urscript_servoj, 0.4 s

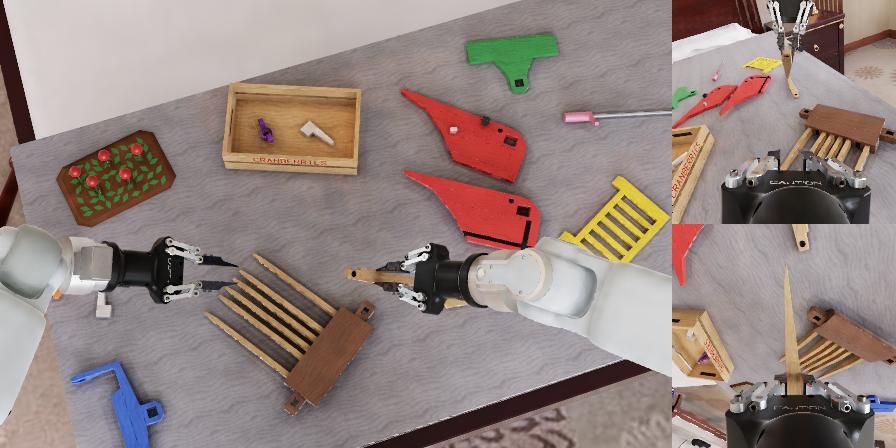R joints 69 30 -119 114 -108 12 17, 479 -129 242, 38 57 -73, -91 37 -18, 17. L joints -36 -51 89 -64 -64 -26 63, 544 74 210, -11 -83 -54, -94 27 -22, 23. Camera 164 15 1458, 32 -8 -95, -25 -97 0
servoj([1.2025, 0.5217, -2.0738, 1.9945, -1.8895, 0.2052, 0.2903]) # right
rq_move(213) # right
servoj([-0.6278, -0.8874, 1.5449, -1.1148, -1.1241, -0.4579, 1.1042]) # left
rq_move(197) # left

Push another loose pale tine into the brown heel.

servoj([1.0379, 0.5306, -1.9589, 2.0244, -1.7196, 0.0391, 0.0337]) # right
rq_move(255) # right
servoj([-0.5309, -0.7329, 1.4474, -1.2157, -1.2182, -0.4548, 0.9848]) # left
rq_move(194) # left
